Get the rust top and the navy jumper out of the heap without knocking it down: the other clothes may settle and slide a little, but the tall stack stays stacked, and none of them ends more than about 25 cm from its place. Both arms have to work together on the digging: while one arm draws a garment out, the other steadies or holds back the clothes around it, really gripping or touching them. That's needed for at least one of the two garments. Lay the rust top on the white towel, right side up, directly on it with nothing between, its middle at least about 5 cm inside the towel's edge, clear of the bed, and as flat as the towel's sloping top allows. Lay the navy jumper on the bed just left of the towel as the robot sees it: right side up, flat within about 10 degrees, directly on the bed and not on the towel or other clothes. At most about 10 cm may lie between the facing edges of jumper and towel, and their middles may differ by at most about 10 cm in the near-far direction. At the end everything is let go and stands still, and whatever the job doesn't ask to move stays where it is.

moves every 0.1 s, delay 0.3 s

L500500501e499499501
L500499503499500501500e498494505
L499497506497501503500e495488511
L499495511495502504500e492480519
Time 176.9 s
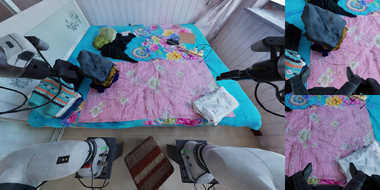C561 R605583315498587549600503499089e591537164 L404582320504586550600498495090e419536169

L500494515493502505500e490475525
L500494519493502507500e490472530
L500494523492502509500e490471536
L502494527492502509500e490470542
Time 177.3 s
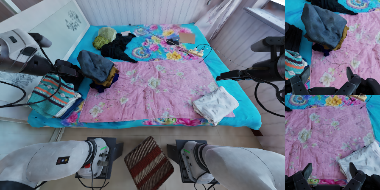C561 R605583315498587549600503499089e591537164 L404580324501589545600503493090e417530176

L502495532491502510500e491469550
L505496538491503512500e493471557
L507499543491503513500e496473563
L511502547491503514500e499478568
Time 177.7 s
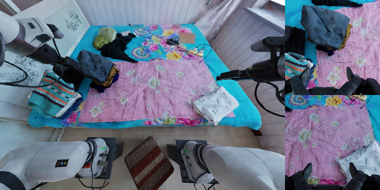C561 R605583315498587549600503499089e591537164 L404578335490593535598515488090e413519192

L513505550491504515500e503484571
L518508554493504516500e508490574
L523513557494504516500e514497576
L527519557495505516500e519505575
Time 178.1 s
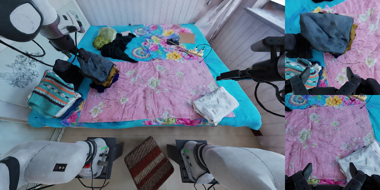C561 R605583315498587549600503499089e591537164 L408580354473593524592532479090e413510219

L531523557496505516500e523513575
L535527555497505517500e527520571
L539532552498505517500e531528567
L543536549500505516500e535534562
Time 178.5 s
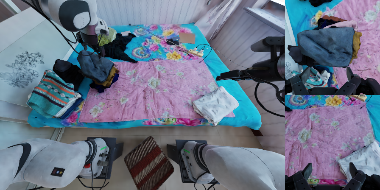C561 R605583315498587549600503499089e591537164 L420588378454586521581550469090e420511249

L543540545501505515500e535540555
L542541540502505515500e535544548
L545543533503505514500e536548542
L545544527503505513500e535550534
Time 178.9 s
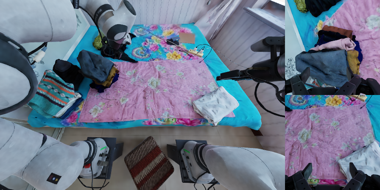C561 R605583315498587549600503499089e591537164 L437604398437574524564567461090e433524274

L540543522503505511500e532550527
L538541518504505510500e529549521
L534539513505504509500e526547516
L530535508504504508500e523544511
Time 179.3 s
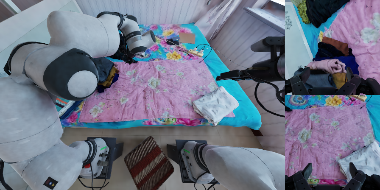C561 R605583315498587549600503499089e591537164 L456624409427560532547579459090e447543289

L526531505504504507500e519539507
L521526503504503506500e515534505
L516521502503502505500e512529503
L511515502502501503500e508522502
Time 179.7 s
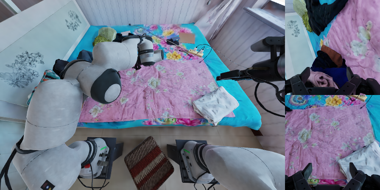C561 R605583315498587549600503499089e591537164 L469640413423549541534586461090e456561294

L506507501e504512501
L502501500e501503500
hold
hold
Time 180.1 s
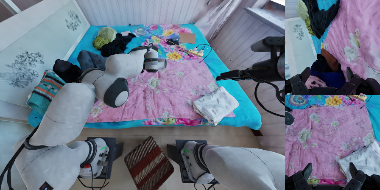C561 R605583315498587549600503499089e591537164 L474647413422544544529588464090e460570295

hold
hold
L486505502497498502478
L472509505495496504478
L476509506496496503479
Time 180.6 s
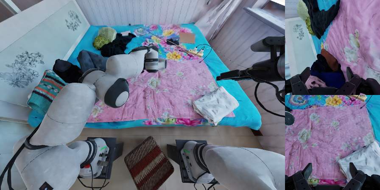C561 R605583315498587549600503499089e591537164 L474646413422544544529588464090e460571296

R488509505499500507500 L480508506497497502467
R477518510499500513500 L479506503496496503476
R478517511499499512500 L477507504496496503477
R480515510499500511500 L476510507496496502463
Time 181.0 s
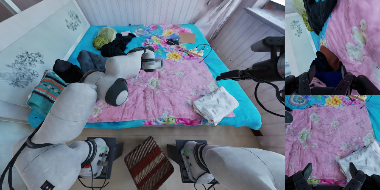C561 R604583315496587548600506498089e592536165 L464650415418543538527588460067e458575298

R477515509499500514500 L477508505496496503473
R479516510499499511500 L480506503496497503481
R479517511499499511500 L479507504497497502477
R476516511499501514500 L477505502497496502486
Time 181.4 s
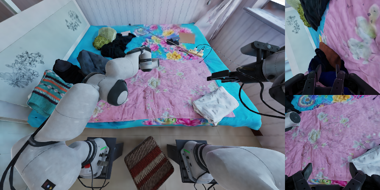C561 R594591319479586546597525498089e598532169 L454653416413540530525586456032e456581300

R480515509499500512500 L481505501497496502487
R480516510500499511500 L481507500498497501492
R477515511499500513500 L481504497499496501500
R479515510499500512500 L483502497499496501500
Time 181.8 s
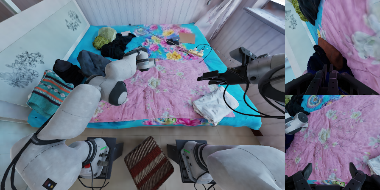C561 R585598323464582545591541498089e606528175 L444656417411539523525585453008e454586302

R479516511499500511500 L481504499498496501500
R477516511499500514500 L481505497498496501500
R480516509500499512500 L484504497499497501500
R480517512500499511500 L486502499500497500490
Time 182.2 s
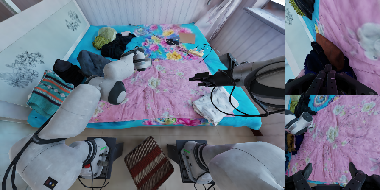C561 R576604326452576543583555496089e615525184 L436657416409538518526584453004e451588304

R477515512499500513500 L488501498500497500496
R480515510499500512500 L489502498
R479516512499500511500 L487503500500498500500
R478515512499500514500e529505542 L487503499500498501500
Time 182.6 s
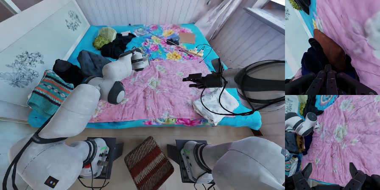C561 R567611330437566541571570496089e625523196 L430658415408537513527584453001e449590305

R481515510500500512500e525506539 L489502499
R481516512500500511500 L489502499500498500500
R477515512499500513500 L489501499501497500500
R481516510499500512500 L487501499
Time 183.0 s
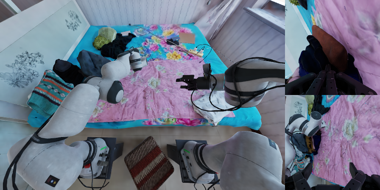C561 R558618334427555540558581494089e638526212 L424659415407536510528584454001e448590305

R480517512499501511500 L483501499
R479515512499501513500 L480502499500498502500
R481516510500500512500 L480502500500498502500e494501503
R480519511499500512500 L479501501500497502500
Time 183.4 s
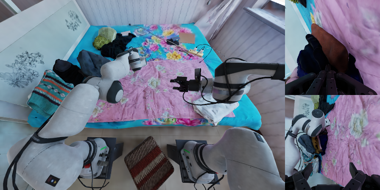C561 R550623338419544539544589492089e651537229 L423659415407537509529584455001e447590306

R481514512499501512500 L479501501
R481515509499500511500 L480501501
R490511506500500505500 L479501501
R501500503 L477501502500498501500
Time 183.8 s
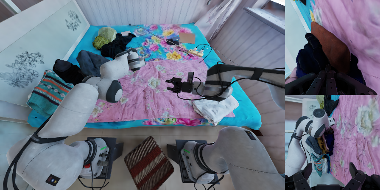C561 R541629341412528538527596491089e661554242 L420660414407536507529585455001e446590306

R503496499 L475501502500497502500e491504504
R500499497 L475501503500497502500
L477501502
L478501501
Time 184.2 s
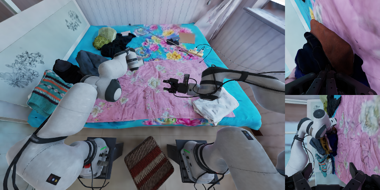C561 R538632343411524538523597491089e664563247 L415660415407536505530585456001e444590307

L480501500
L482501498499497501500
L484502496499496501500e496506502
L486501495499496502500
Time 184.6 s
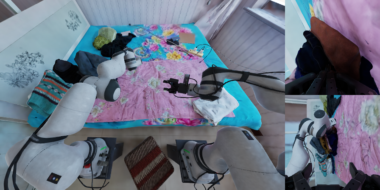C561 R538632343411524538522597491089e664563246 L411660415407535504530585456001e442591307

L488502492499496502500
L489502489499496502500e497498501
L489501486498495501500e497496501
L490502487498495501500
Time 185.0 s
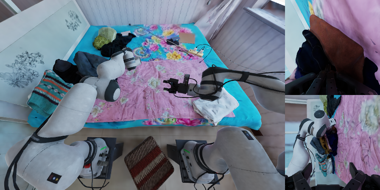C561 R538632343411524538522597491089e664563246 L410660415406535503530585456001e442592308

L491502489499496501500
L492502492499497501500
L493502493
L493502494
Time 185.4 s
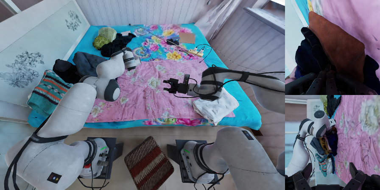C561 R538632343411524538522597491089e664563246 L409660414406535500532584457000e442591308

L493502494
L493502494
L493502494
L493502494
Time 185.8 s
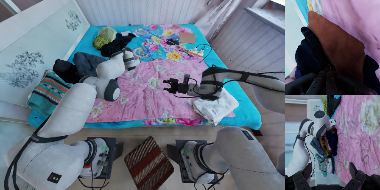C561 R538632343411524538522597491089e664563246 L408660413406535500532584457000e442591308

L493501494
L493501494
L493502494
L493502494
L493501494
L496501491499497501500
L499502489498497500500
L502502486498496500500
L504502485498496500500
L505502484498496500500
L506503487499496499500
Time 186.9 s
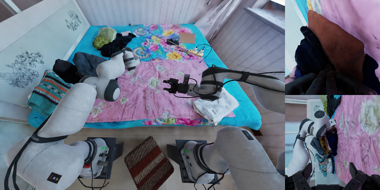C561 R538632343411524538522597491089e664563246 L409660412406535499532584456000e442591308

L507503485499495499500
L507503483499495499500
L507503483500495500500e503497499
L506503483500495499500
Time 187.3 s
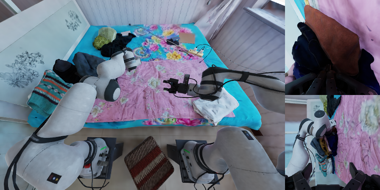C561 R538632343411524538522597491089e664563246 L410660408407536494534583457000e442591307

L506503482499494499500
L506504481499494499500
L507504480499493500500
L507505480500494500500
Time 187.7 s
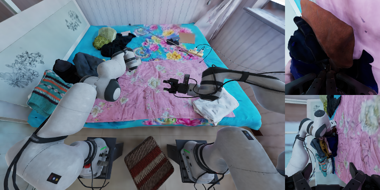C561 R538632343411524538522597491089e664563246 L412660404407536490537583459000e443590307

L506504485500496500500
L505504487499496499500
L505504486499495499500
L506504484499495500500
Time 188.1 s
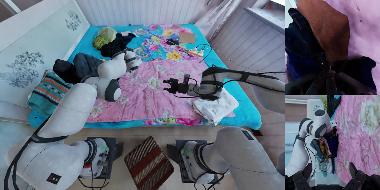C561 R538632343411524538522597491089e664563246 L413661399408535484539584461000e444591307

L505503488500497500500
L505503488500497500500
L505502488499496499500
L505502487499496499500
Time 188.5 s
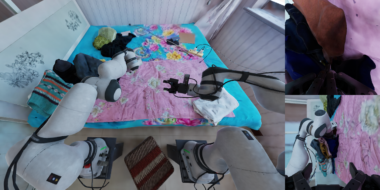C561 R538632343411524538522597491089e664563246 L414661396408535481540584462001e444591307

L505502487499496500500
L504502490500497500500
L503502492
L502501494
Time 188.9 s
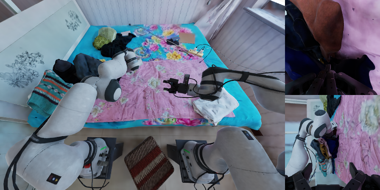C561 R538632343411524538522597491089e664563246 L415662394409536479541583463001e444590307

L502501495
L502501495
L502501495
L502501495
L502501495
L502501495
L502501495
L502501495
L502501496
L502501496
L502501496
L502501496
L502501496
L502501496
L502501496
L502501496
L502501496
L502501492
L502501487499497500500
L502501484499497500500
L500501485500496500500
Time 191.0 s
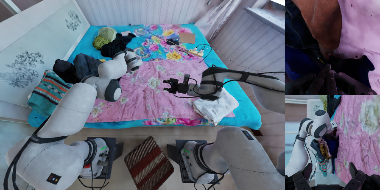C561 R538632343411524538522597491089e664563246 L415662393409536478542583464001e444589307

L500501485
L500501484
L500501484
L500501484
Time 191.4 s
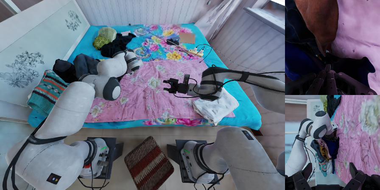C561 R538632343411524538522597491089e664563246 L416662388410536474543583465001e444584307

L501501484
L501501484
L502501484
L502501485
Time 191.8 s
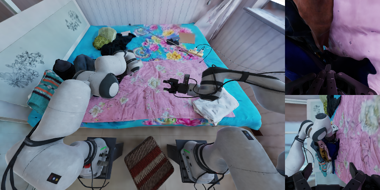C561 R538632343411524538522597491089e664563246 L417663383410536474543583465001e444577306

L502501484500501500500
L502501484
L502500485
L501500489500501500500
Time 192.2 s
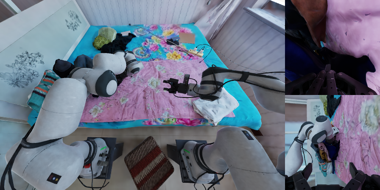C561 R538632343411524538522597491089e664563246 L418663377410536475543583465001e444572305

L501500492
L500499493
L500499493499501500500
L501499492
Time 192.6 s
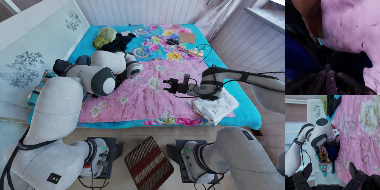C561 R538632343411524538522597491089e664563246 L419663373410536477542583464000e444567304

L501499490
L501500492500501500500
L501500495
L500500497
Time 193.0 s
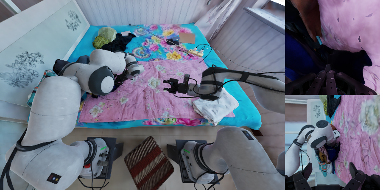C561 R538632343411524538522597491089e664563246 L419663371409536477542583463000e443565303

L500500498
hold
hold
hold
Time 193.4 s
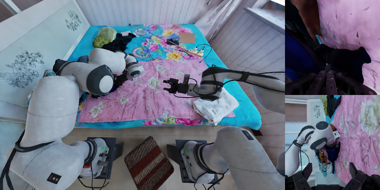C561 R538632343411524538522597491089e664563246 L419663370409536478542583463000e443562302

L500500494500501501500
L500500489500503501500
L501501486500504500500
L501501487501504499500
L500501488501504500500
L499501487500504500500
L499501487500505500500
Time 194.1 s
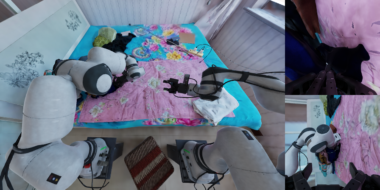C561 R538632343411524538522597491089e664563246 L420663365408536482540583461000e443558300

L499501488500505500500
L498500487500505500500
L499501488500504500500
L499500493
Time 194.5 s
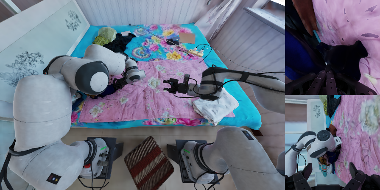C561 R538632343411524538522597491089e664563246 L420663360407536488537583459000e443553298

L499500494500503500500
L498500495500504500500
L498499493501504500500
L498499493501504500500
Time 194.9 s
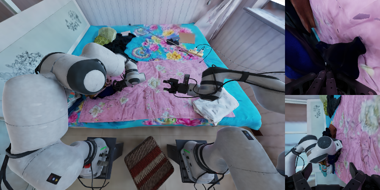C561 R538632343411524538522597491089e664563246 L420664356407536492536583457000e443549296

L498500494500504500500
L498500494500504500500
L499500496
hold
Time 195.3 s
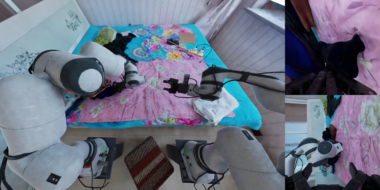C561 R538632343411524538522597491089e664563246 L420664353407536497533583455000e442546294

hold
hold
hold
L510498501
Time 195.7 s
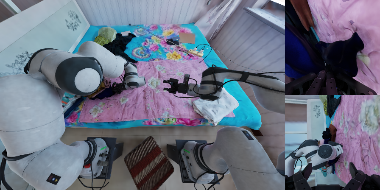C561 R538632343411524538522597491089e664563246 L420664352407536498533583455000e443545293

L520497501
L530495502501500499500
L532495503502500498500
L531492504503499494500
L532489505503499492500
L521491504502499494500
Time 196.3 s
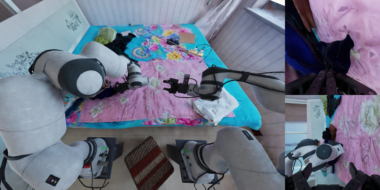C561 R538632343411524538522597491089e664563246 L430662352407537499534583456000e445545292

L520489506498503490514
L524486507495505485507
L531474510495507481511
L528472508495506482500
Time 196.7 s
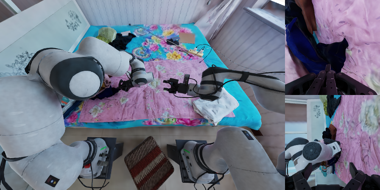C561 R538632343411524538522597491089e664563246 L440658353411546500542580457003e444540288

L522481507496508483512
L516481508496509484507
L507478508496512485514
L502478508496514487509
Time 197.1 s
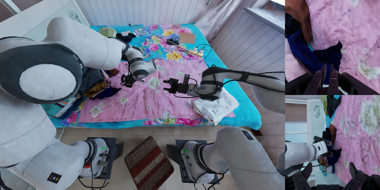C561 R538632343411524538522597491089e664563246 L452647357427568504556564448016e438530281

L496480508497515488515
L496479508498515488508
L495477508498515487515
L495478508497515487508
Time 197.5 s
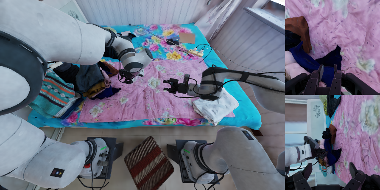C561 R538632343411524538522597491089e664563246 L453638360442581512556550434032e430520270

L495479507497515487515
L496478508497516488508
L496477508498516488515
L496477508498515487508
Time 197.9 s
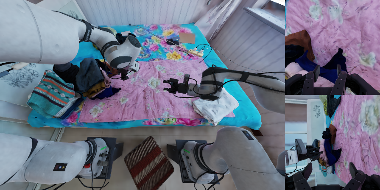C561 R538632343411524538522597491089e664563246 L451628363461590520548538421049e424513257

L495478508497515487515
L495477508497515487508
L498485506499509493506
L500495503500503498500
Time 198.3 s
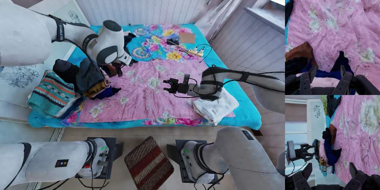C561 R538632343411524538522597491089e664563246 L449618366482596522534527410066e422510248

L504502501
L502500503
L499498505
L499498504
